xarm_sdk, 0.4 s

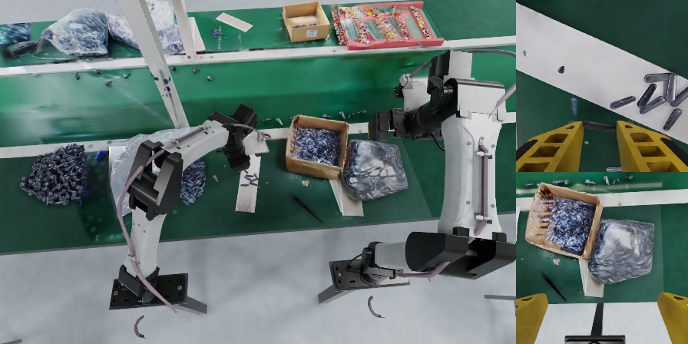R 274 -356 309, 43 2 -90, -2 -100 -3, 94. L 386 35 44, 17 -9 -98, -96 -24 -14, 28. Camera -122 -8 871, 49 -1 -87, -7 -100 -3
right.set_servo_cartesian([273.7, -355.8, 309.0, -178.0, -25.6, -2.0])
right.set_gripper_position(850)
left.set_servo_cartesian([385.5, 35.0, 44.2, -171.7, -7.2, -77.3])
left.set_gripper_position(249)

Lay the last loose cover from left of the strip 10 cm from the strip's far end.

right.set_servo_cartesian([273.9, -355.8, 309.3, -178.0, -25.7, -2.0])
left.set_servo_cartesian([404.3, 12.4, 64.0, -176.9, -21.3, -26.6])
left.set_gripper_position(156)
